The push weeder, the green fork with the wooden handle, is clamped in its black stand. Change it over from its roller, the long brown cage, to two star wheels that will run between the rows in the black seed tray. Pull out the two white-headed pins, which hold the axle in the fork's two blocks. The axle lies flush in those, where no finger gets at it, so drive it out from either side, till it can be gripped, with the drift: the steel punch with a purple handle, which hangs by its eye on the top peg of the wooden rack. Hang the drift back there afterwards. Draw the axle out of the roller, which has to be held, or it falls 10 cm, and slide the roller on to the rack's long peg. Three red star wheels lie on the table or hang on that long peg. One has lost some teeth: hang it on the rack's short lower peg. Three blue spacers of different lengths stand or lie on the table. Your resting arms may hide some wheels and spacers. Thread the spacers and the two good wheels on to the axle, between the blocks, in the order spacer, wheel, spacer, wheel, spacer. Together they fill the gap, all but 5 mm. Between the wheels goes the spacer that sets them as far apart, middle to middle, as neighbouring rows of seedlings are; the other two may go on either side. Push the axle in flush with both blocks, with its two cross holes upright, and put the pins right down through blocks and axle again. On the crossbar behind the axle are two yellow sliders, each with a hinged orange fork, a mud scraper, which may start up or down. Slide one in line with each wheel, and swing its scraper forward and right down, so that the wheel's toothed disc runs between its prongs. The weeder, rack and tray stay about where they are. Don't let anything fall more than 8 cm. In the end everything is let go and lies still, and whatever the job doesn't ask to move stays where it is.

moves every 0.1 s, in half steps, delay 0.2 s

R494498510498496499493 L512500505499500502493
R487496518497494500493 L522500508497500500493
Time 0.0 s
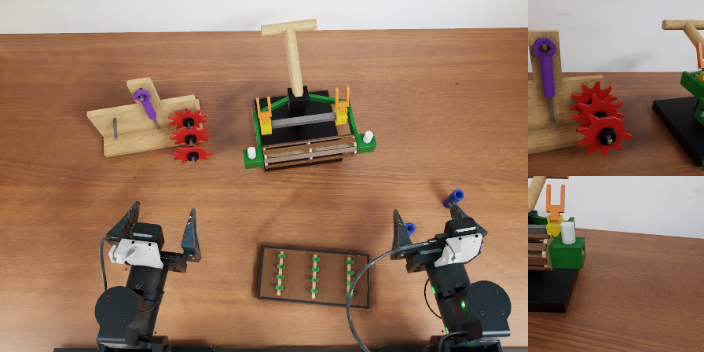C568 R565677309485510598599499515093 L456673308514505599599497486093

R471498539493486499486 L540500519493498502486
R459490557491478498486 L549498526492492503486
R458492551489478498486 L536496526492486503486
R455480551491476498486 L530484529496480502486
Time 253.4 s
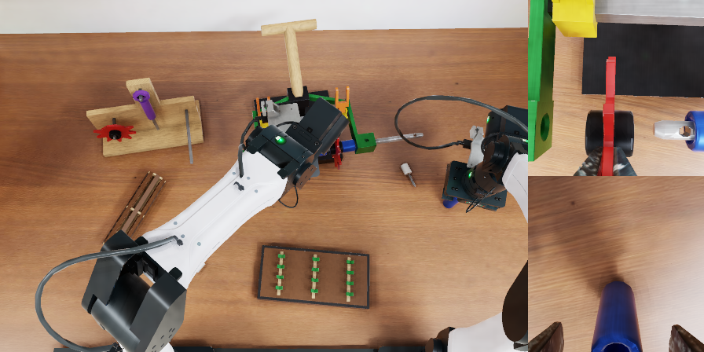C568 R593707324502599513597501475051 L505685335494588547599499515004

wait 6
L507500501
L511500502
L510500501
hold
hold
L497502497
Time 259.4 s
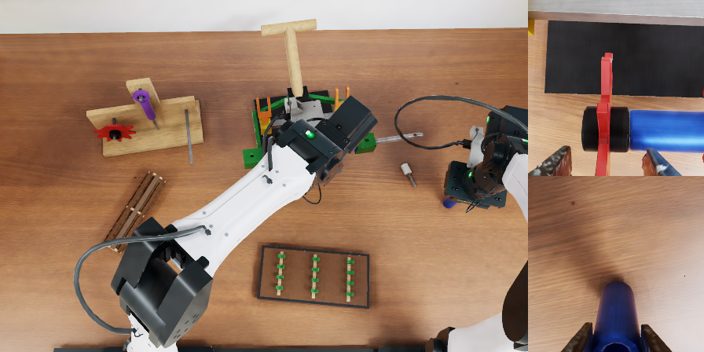C568 R593707324502599513597501475022 L514685336494588547599499515034

L505454476
R501490498 L508442473504504498514
R501480498 L508434473508508497514
R498456499 L501436477514520493507
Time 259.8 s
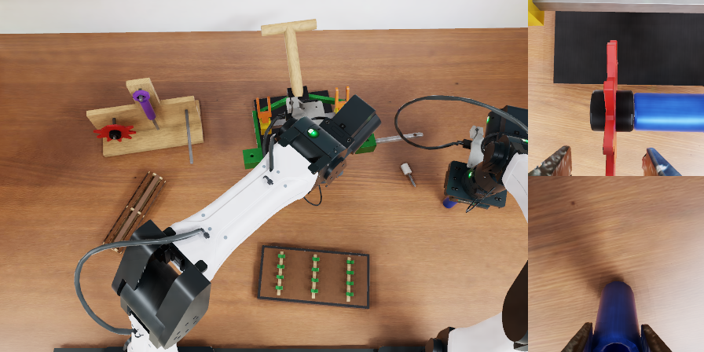C568 R593707324502599513597501475022 L514682333493589545599502513038

R497430503 L496434480517530493500
R483406514513498506490 L487444478518540497500
R469394521521494513490 L483466474514546502500
R470410519522496511490 L483486477509536505500
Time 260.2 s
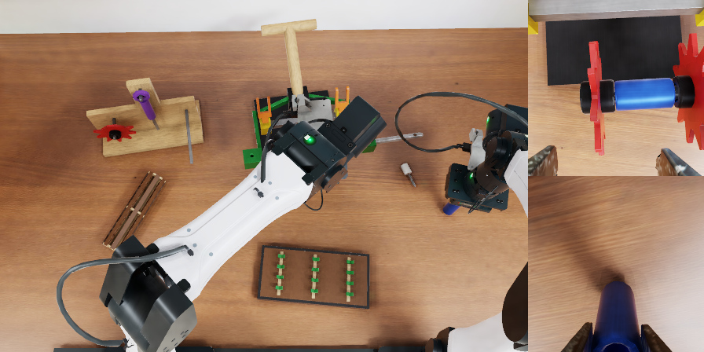C568 R592704321501600507597501475022 L516674331500586551600498503048

R455420519521492518490 L483490477508538507500
R437426511520490526490 L483488480509538505500
R437430511520490526490 L482486481509536505500
R431422512523490528490 L479482484510534504500
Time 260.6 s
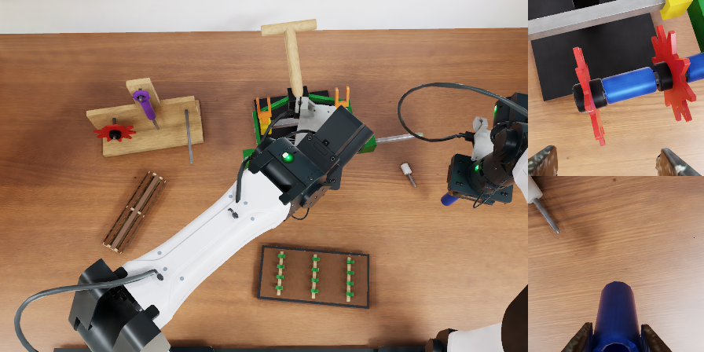C568 R586694322493599512597510479022 L516671329512583555598498481048

R426420509522490532490 L479484484510536504500
R423420507522490535490 L478488483509534502500
R420418507524488537490 L479488482510536504500
R415414506522488538490 L482488481510540504500
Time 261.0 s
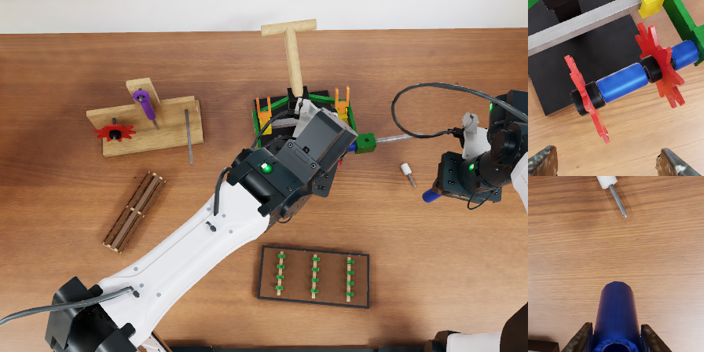C568 R576687321478596517596524486022 L515668328521580557594501465048

R419416504521490537490 L483490480510538504500
R415418503523488541490 L484488478511542502500
R412418500523488544490 L486486477511544502500
R428428501521490537490 L487490478509538502500
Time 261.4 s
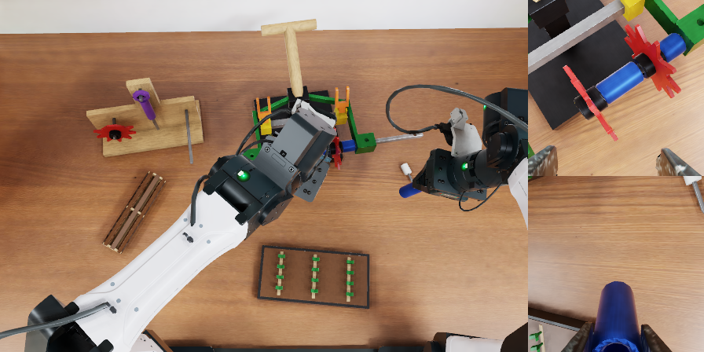C568 R565681321464591519592538493022 L514666327529577557587504451048

R426432502523488541490 L488488477511542502500
R422438498522488545490 L488488477513546501500
R412440492521484552490 L485486474514552502500
R407440485518482555490 L488482471516556500500
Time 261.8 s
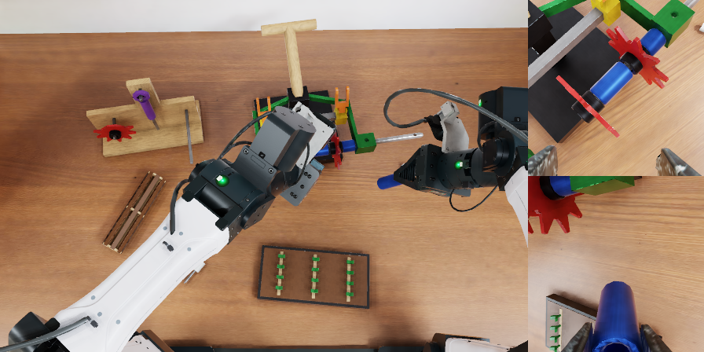C568 R555674322448581525584554502022 L513664326539575554576507435048

R411440483515482556490 L492482469516560500500
R414440480514482554490 L494484468517560499500
R416444480513482552490 L493484465517562499500
R418448482509484548490 L493484462517562499500
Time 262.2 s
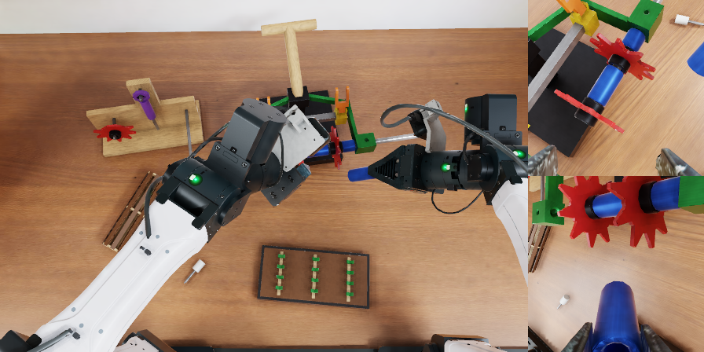C568 R542669323429564528570570515022 L511661325551572548558513420048

R442458478502488534490 L498488466513546498500
R450470481496492526490 L501482469515546498500
R457478489499496520490 L498478469514544496500
R464480490498496514490 L494476476514538496500
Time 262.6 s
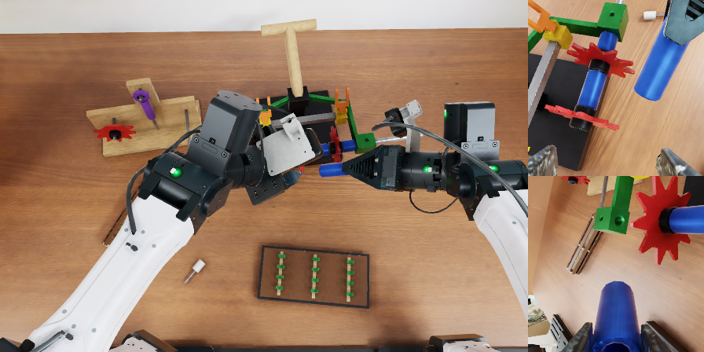C568 R531666323417549526554580525022 L510660323561570538536518409048

R474484488495498512490 L500468482517542493500
R478484492498498509490 L504468483519546493500
R484486491499498507490 L513480488517540493500
R491486492 L518494492512530495500
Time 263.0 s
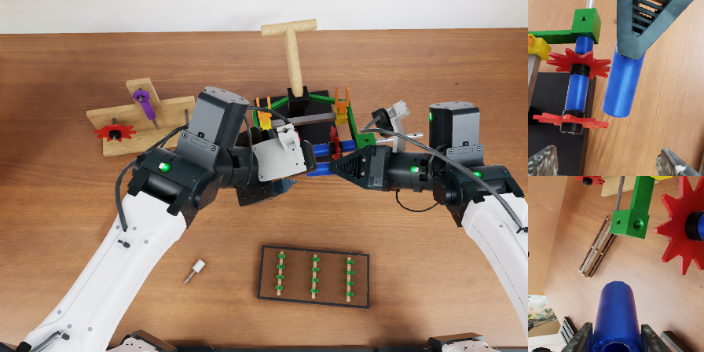C568 R526666323414544525550583526022 L508658320567569528516523404048

R497486495 L519502493508522494500
R497484495 L515498495505516494500
R497484495 L515498495504512493500
R497484495 L517502496502508494500
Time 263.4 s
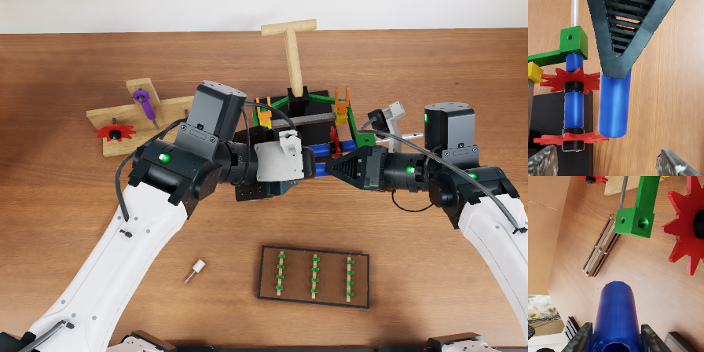C568 R525666323414544524549583525022 L510659319570567523505528404048

R497484495 L517504496501506496500
R497484495 L512506492498504496500
R498484493 L511506491
R498486493 L508504491
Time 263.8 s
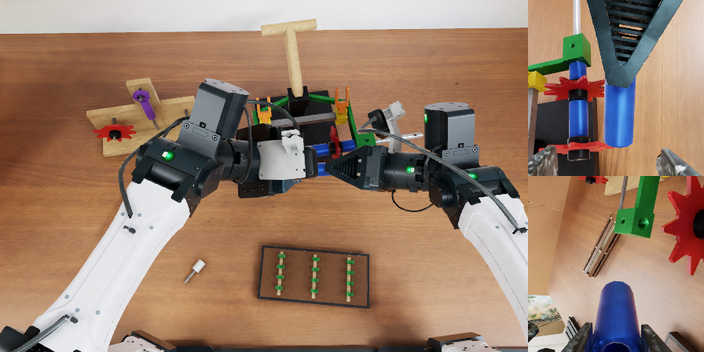C568 R525666323414544524549584524022 L512659320571566523504529404048

R498488496 L506506490
R498492496 L506506490
R498492496 L506506490
R500492497 L506506490
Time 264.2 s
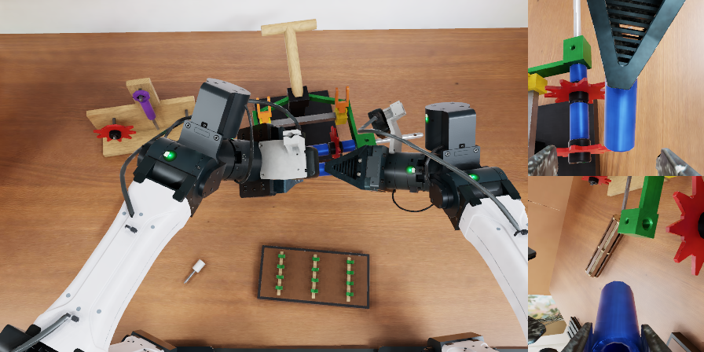C568 R525665322413543525549584525022 L512659321572566523504530405048

R500492497 L506506490
R500492497 L505506488
R500492497 L502508489
R500492497 L499506492
R500494497 L500506494
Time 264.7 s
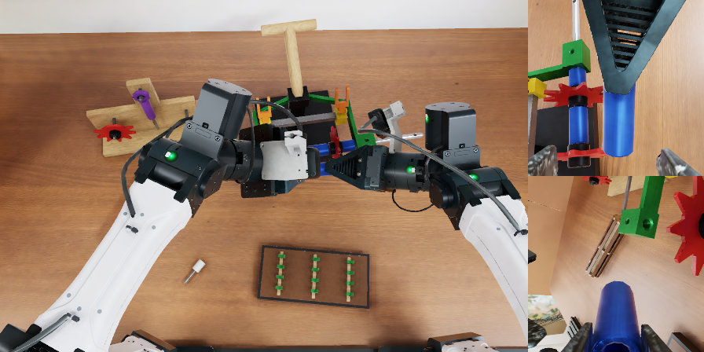C568 R525665322413543524548584525022 L513658320572565523503530405048

R500494497 L500504494
R501496498 L500504494
L500506494
L500504494
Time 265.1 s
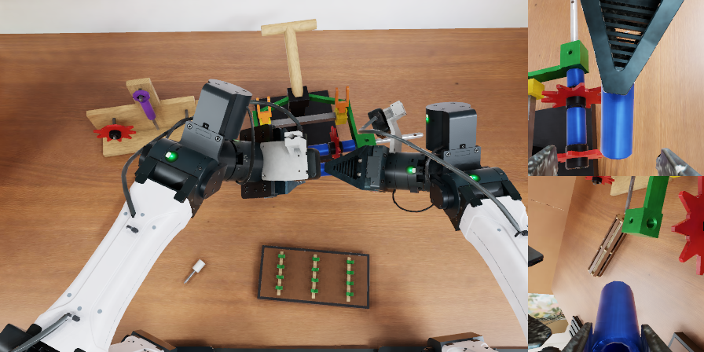C568 R525665322413542524548584525022 L513659320573565522503530404048

L500506494
L500506494
L500506494
L500506494
L500506494
L500502494
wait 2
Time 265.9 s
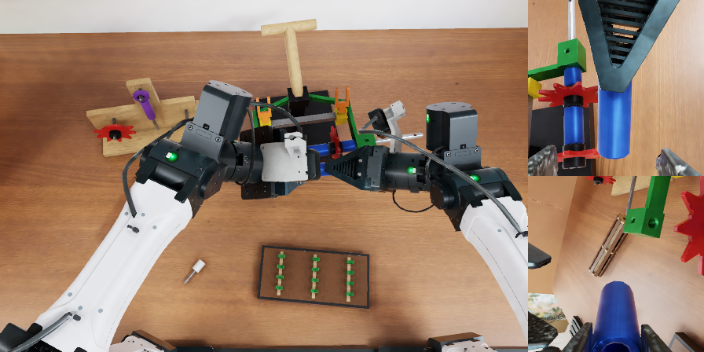C568 R524664322413542524548584526022 L513660320573565522503529404048

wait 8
L507504501
L513512503
L520522507
L523530510
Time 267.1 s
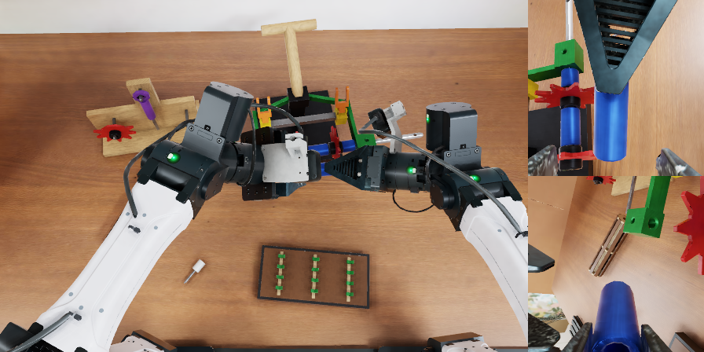C568 R524664322413542524548584526022 L514660319573565521502529404048

L519532511496498505500
L515538513495496506500
L513538519495494506500
L511538518496494507500
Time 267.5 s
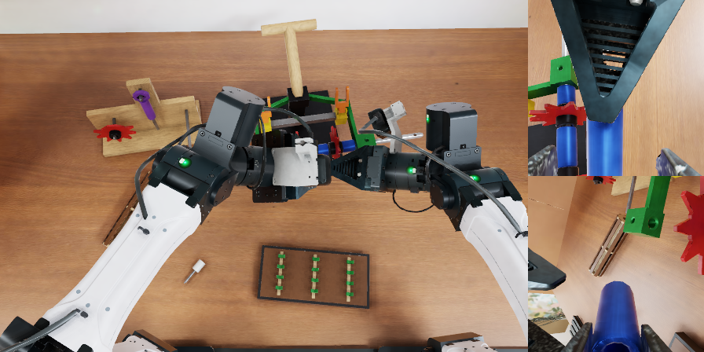C568 R524664322413542524548584526022 L518661319575563521501530404048

L508536518496494507500
L504534517496494507500
L504532517496494507500
L507534517496494507500
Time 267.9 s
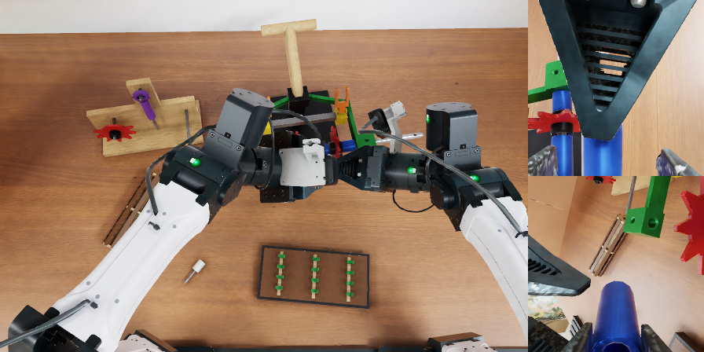C568 R524664322413542524548584526022 L520663320575563520501529404048

L507534517496496507500
L502532515496494507500
L498528514498494509500
L498524514499494507500
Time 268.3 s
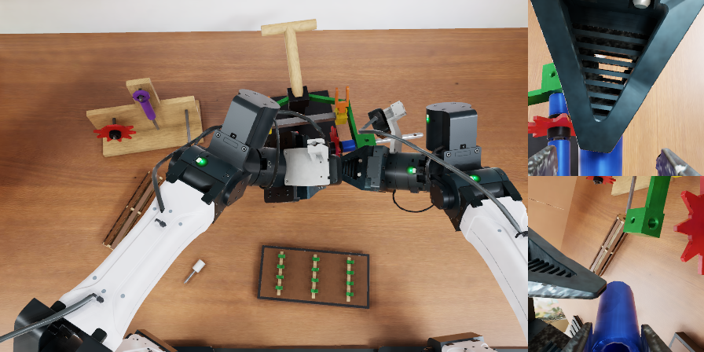C568 R524664322413542524548584526022 L522665320575563520502528404048

L495522514499496507500
L495522514499496507500
L495522514499496507500
L495522514499496507500
L495522514499496507500
L495522514499496507500
L497518513500496506500
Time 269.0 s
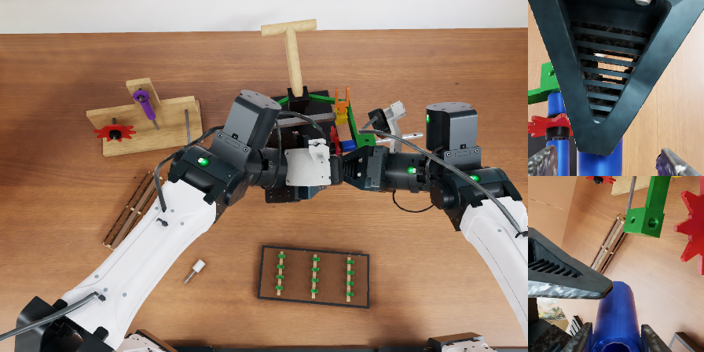C568 R524664322413542524548584526022 L522665320575563520502528404048

L496510510
L498504506
L499502504
hold
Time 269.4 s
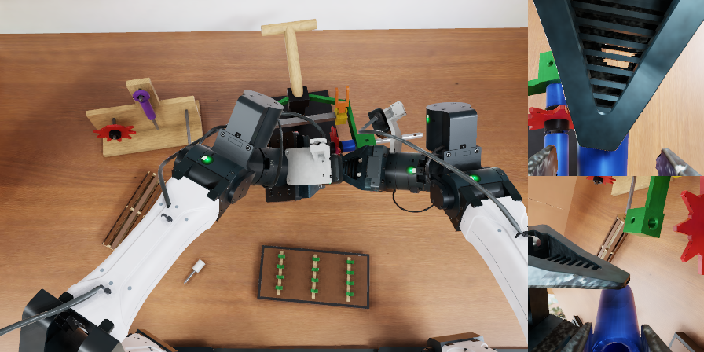C568 R524664322413542524548584526022 L522668321573565521503527404048

hold
L499502502500500500493
L499502502500500500493
L499502502500500500486
L499502502500500500486
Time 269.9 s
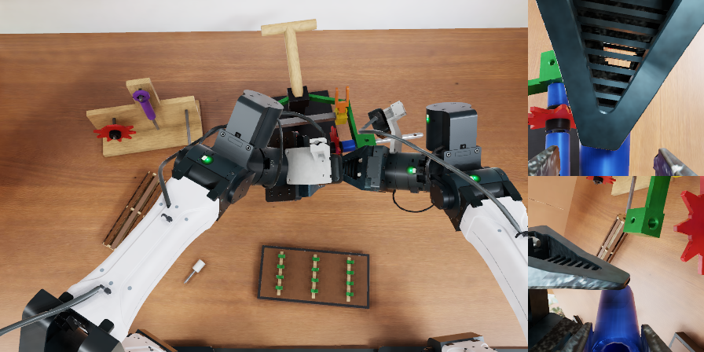C568 R524664322413542524548584526022 L522668321573565521503528404042

L499502502500500500486
L499502502500500500486
L499502502500500500486
L501502498499500502487
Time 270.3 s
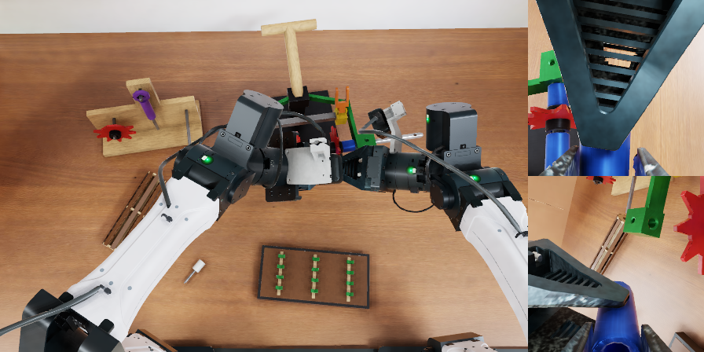C568 R524664322413542524548584526022 L522668322573565521503528404024

L501502498497502500493
L500502500499500502493
L500502500500500500493
hold
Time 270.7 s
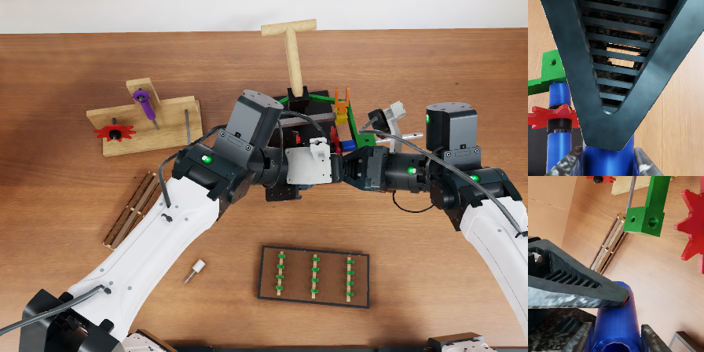C568 R524664322413542524548584525022 L522668322573565521503528404022

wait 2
R499500502500500500514
R499500502500500500513
R499500502500502500509
L500494500
